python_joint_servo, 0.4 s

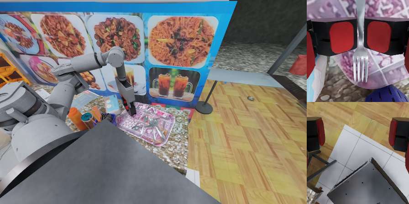R joints 64 40 -13 -115 -53 -99 -74, 416 -424 261, 29 0 -96, -65 -73 -19, 106. L joints -3 36 -7 -97 -93 100 -25, 465 500 40, -1 0 -100, -37 -93 1, 2. Torso joints 494. Base. Head 35 43. Camera 123 32 665, 60 42 -68, 58 -82 0
right.servo_j([1.122, 0.694, -0.234, -2.003, -0.924, -1.732, -1.286])
right.gripper.move(0.106)
left.servo_j([-0.053, 0.630, -0.127, -1.700, -1.628, 1.743, -0.437])
left.gripper.move(0.002)
torso.move(0.494)
base.move(0.000, 0.000, 0.000)
head.move(0.610, 0.750)

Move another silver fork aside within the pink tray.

left.servo_j([-0.096, 0.676, -0.126, -1.623, -1.638, 1.766, -0.408])
left.gripper.move(0.001)
base.move(0.000, 0.000, -0.003)
head.move(0.607, 0.749)
